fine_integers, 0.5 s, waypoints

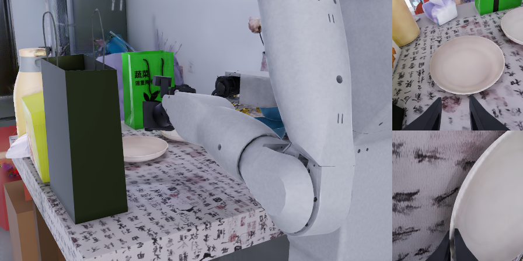R 605 -31 24, 48 7 -87, 86 15 49, 4. L 451 242 144, 90 -4 -44, -12 -98 -16, 29. Camera -577 720 461, 82 -49 -29, -51 -86 0
60481,-3115,2398,17793,21038,5365,382,45096,24247,14350,-25902,2947,-16157,2853

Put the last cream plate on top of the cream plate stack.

59811,-2419,6203,17709,21097,5379,0,45183,24666,14375,-25859,2876,-16112,2772
